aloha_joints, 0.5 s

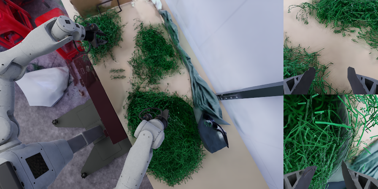R joints 7 -68 -6 -59 -8 7 73, 639 -127 222, 41 -4 -91, 79 51 33, 36. L joints 26 -22 -29 -68 -65 52 -19, 584 459 185, 61 -11 -79, -16 -99 0, 44. Camera 565 -10 1029, 4 7 -100, 86 -51 0
[0.452, -0.391, -0.507, -1.194, -1.142, 0.900, -0.325, 0.53, 0.115, -1.182, -0.099, -1.036, -0.144, 0.129, 1.267, 0.44]

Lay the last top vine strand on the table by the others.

[0.452, -0.391, -0.507, -1.194, -1.142, 0.900, -0.325, 0.54, 0.114, -1.190, -0.106, -0.939, -0.145, 0.068, 1.271, 0.45]
